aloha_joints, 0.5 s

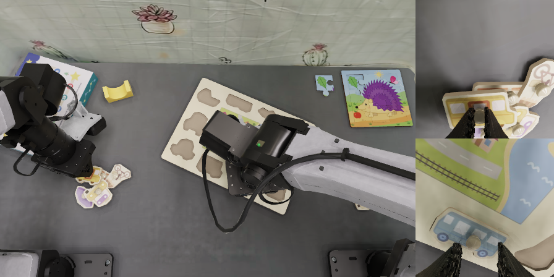R joints 56 103 65 -53 0 50, 168 -62 30, -2 -3 -100, 9 -100 3, 31. L joints -2 93 49 -59 10 17, 196 275 27, -23 -17 -96, -29 -93 23, 10. Camera 82 33 627, 29 -2 -96, -1 -100 1
[-0.028, 1.622, 0.862, -1.037, 0.170, 0.305, 0.11, 0.969, 1.805, 1.129, -0.927, -0.003, 0.877, 0.33]

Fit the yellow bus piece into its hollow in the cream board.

[-0.100, 1.568, 0.950, -1.167, 0.187, 0.235, 0.00, 0.826, 1.539, 1.023, -1.067, -0.002, 0.899, 0.34]
